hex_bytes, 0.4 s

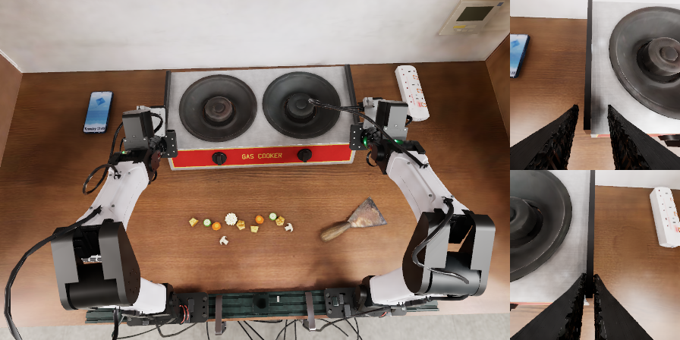R 286 777 419, -2 77 64, 100 0 3, 8. L -254 779 399, 0 77 64, 100 -1 2, 42. Camera 899, -1 93 36, 100 1 0

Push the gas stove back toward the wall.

800805800800807800FFF7F88068018047F88048F0
